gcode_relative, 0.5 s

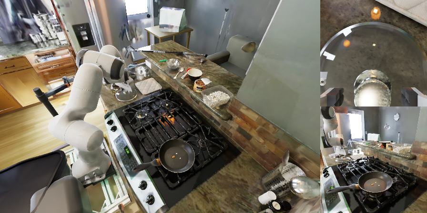R 394 513 51, 0 0 -100, 43 -90 1, 68. Camera 109 -512 872, 38 60 -71, 85 -53 0

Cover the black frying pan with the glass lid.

G91 G1 X0.0 Y0.9 Z-0.9 A0.1 B0.0 C0.1 S28.7
